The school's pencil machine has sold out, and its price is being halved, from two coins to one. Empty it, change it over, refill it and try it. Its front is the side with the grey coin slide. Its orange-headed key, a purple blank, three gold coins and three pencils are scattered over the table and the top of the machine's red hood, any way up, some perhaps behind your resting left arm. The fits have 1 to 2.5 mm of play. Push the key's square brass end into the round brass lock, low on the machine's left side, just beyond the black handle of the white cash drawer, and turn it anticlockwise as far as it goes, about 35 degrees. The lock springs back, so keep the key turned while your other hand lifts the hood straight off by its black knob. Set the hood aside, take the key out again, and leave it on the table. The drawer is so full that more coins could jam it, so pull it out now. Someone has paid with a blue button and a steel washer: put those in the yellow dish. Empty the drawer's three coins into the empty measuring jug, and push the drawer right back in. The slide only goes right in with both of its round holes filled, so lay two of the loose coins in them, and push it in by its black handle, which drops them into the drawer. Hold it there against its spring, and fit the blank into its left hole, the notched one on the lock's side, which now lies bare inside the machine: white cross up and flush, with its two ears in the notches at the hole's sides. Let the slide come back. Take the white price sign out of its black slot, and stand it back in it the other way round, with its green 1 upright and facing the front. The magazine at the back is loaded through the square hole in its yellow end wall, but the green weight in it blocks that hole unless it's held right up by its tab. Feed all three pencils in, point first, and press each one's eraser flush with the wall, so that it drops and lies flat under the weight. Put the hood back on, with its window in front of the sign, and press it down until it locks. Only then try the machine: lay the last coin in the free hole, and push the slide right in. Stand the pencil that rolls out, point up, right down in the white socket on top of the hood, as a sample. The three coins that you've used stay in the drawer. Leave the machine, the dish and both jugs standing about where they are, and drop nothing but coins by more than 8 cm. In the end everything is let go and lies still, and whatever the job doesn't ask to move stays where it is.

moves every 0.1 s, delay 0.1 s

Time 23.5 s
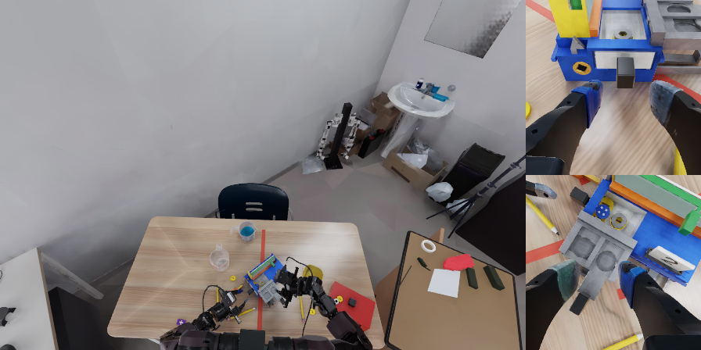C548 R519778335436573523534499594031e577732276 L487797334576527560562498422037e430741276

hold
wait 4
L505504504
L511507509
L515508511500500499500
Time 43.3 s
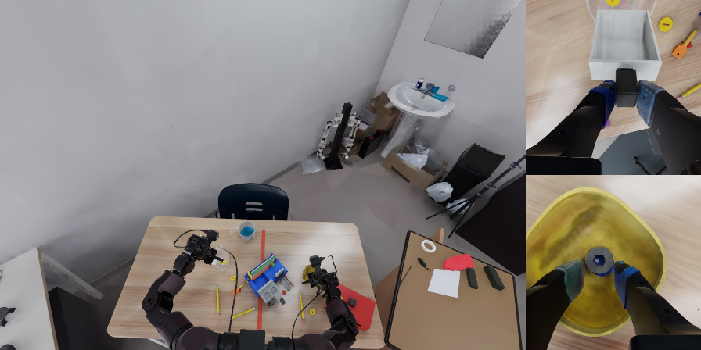C548 R565806356487590543595498532023e570734288 L446760358505599514594500466016e419714299

R500500500500500500506 L505490462508502500490
L519496453516503500490e472483453
R502486496 L529520449520510498490e476481447
R504472493500502500500 L526541450520513496490
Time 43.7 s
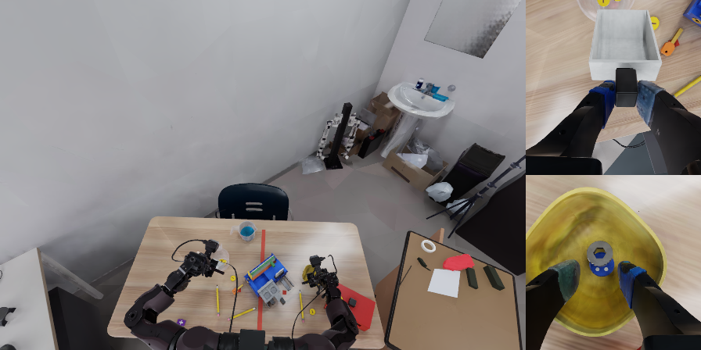C548 R564806356486590542594499533030e570734287 L452755347508594534593504464016e412711287

R524462499503516499500 L525557449517514493490
R541462503506528499500 L526561448515515490490
R546465482508537499510 L527562448514516486490
R544470459508541499510 L528561449513517482490
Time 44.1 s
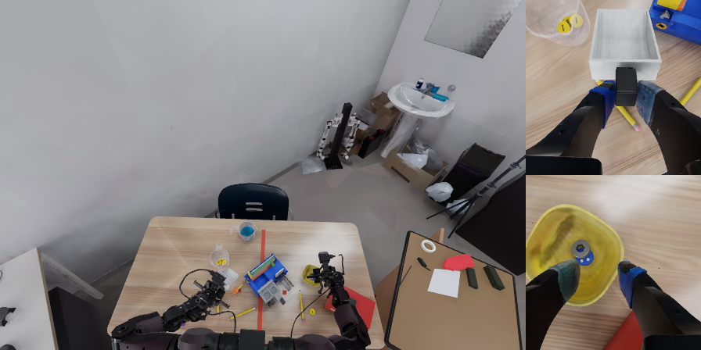C548 R573792355499587550600498506032e577730279 L463772333529575559585508448016e408708274

R538477443506538498506 L526553457509515483490
R533478442506535498500 L524543466507511486490
R522493459503523499500 L523526487504506491490e514533489
R513507476500512500500 L522516502500502496490e513527492
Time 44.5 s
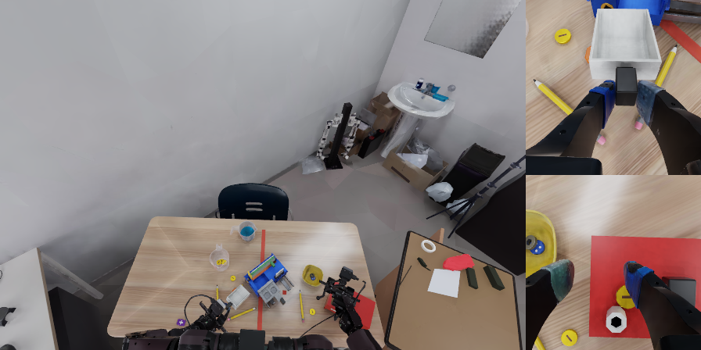C548 R587783337528581551589498455039e584725261 L470790319553558562575502434016e411718271

R505508490500505501500e492510491 L515505505
R503505495e494509495 L508502500
R501502498 L504501498
L503501498
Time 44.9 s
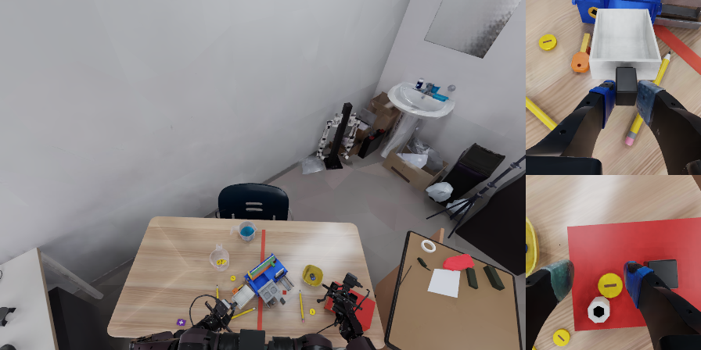C548 R590784333532580550586499448039e582726257 L474792321555557562575501434016e413724270

L503500498
L503500498
L502500499
hold
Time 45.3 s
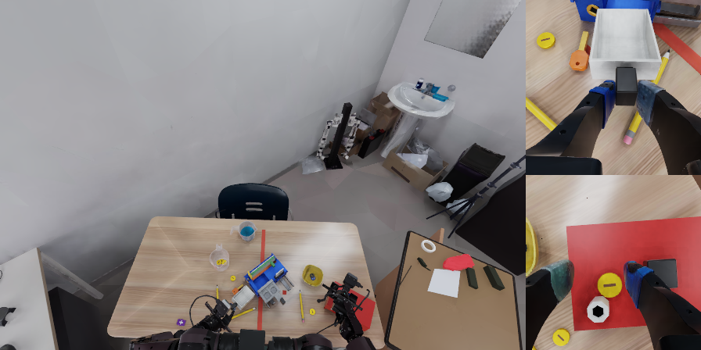C548 R590784333532581550585499448039e582726257 L475792320555557561575500433016e413724270

hold
hold
L502500503
L504501507499500499490
L506500508
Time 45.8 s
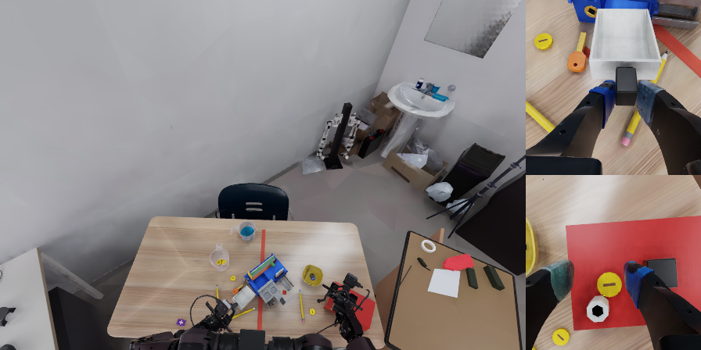C548 R590785333532581550585499448039e582726257 L476792320555557561574499433016e414724270

L505498510
L504497506
L504496502
L504498499502501499490
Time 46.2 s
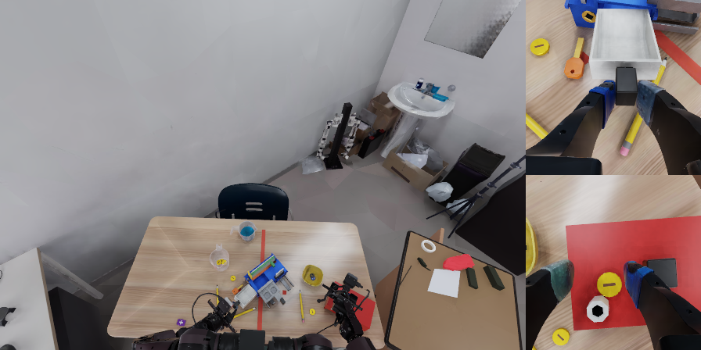C548 R590785333532581550585499448039e582726257 L477792322556557560574498433016e415726270

L504500499504502497490
L501505501508504493490
L500509504510506490490
L500511507511506489490
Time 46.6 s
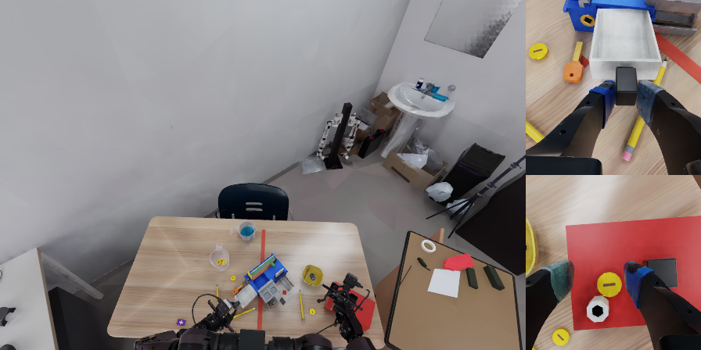C548 R590785333532581550585499448039e582726257 L477794322561550562572499430016e416728270

L501511508511506489490
L502511510511506488490
L502511511511506488490
L505507511507504493490
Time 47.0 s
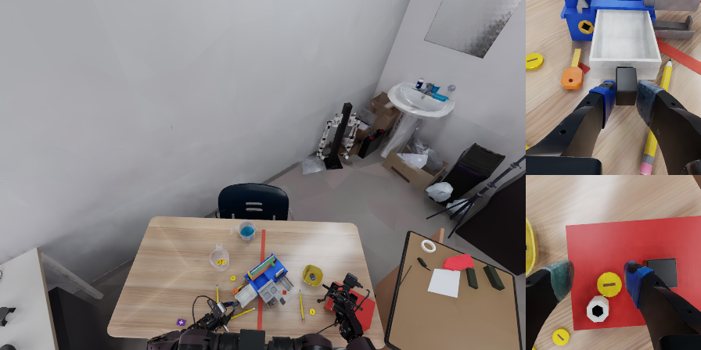C548 R590785333532581550585499448039e582726257 L476799324573531561565498424016e422735272

L508503510503501498490
L505500507e506505499
L501499503e503502497
hold
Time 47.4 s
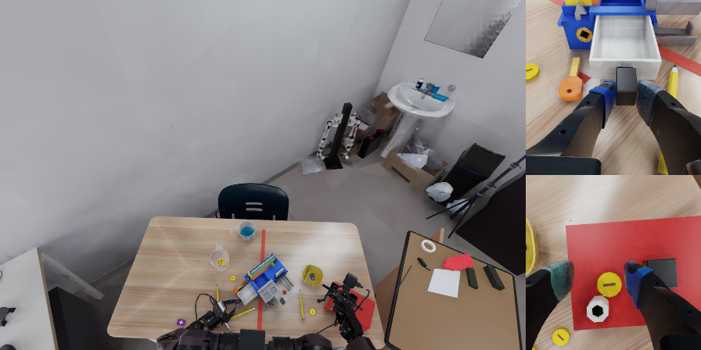C548 R590785333532581550585499448039e582726257 L478800326576526560562499422016e428740274

hold
hold
hold
L507500507
L513499514499500499490
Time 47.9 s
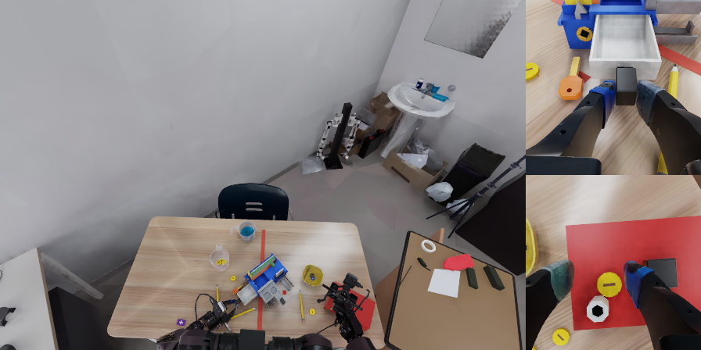C548 R590785333532581550585499448039e582726257 L478800326576526560563498422016e428740274

L521499520
L524498523
L522498521
L519498518
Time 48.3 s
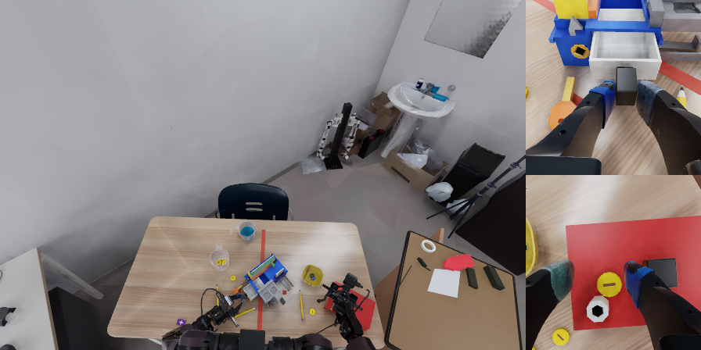C548 R590785333532581550585499448039e582726257 L485800332576526560562497422016e432742277

L514499513
L511498511
L509499510
L509499510
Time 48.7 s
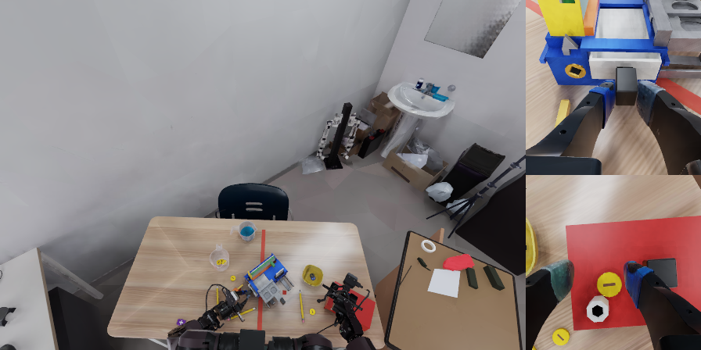C548 R590785333532581550585499448039e582726257 L490800336576526560562497422016e435744279

L506499507
L503499504
L501499502
L501499502
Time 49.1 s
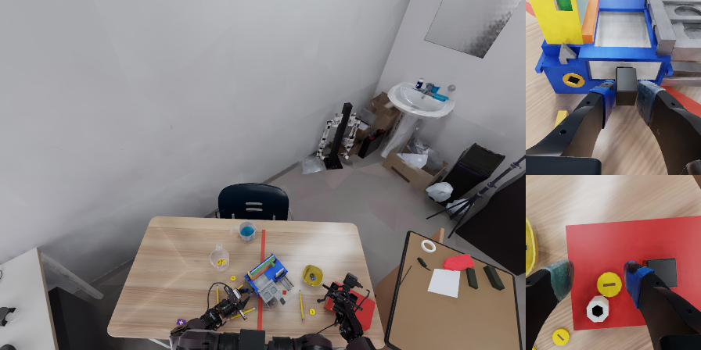C548 R590785333532581550585499448039e581727258 L492800338576526560562497422016e437744281

L500499502
L500499502
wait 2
R499490511497507502500 L500499501501499500521
R498480522494514504500 L500499502501499500521
R495485510494522507500 L500500501500500500518
R490501486493530514500
R487515473494525514500 L491493492500499502500
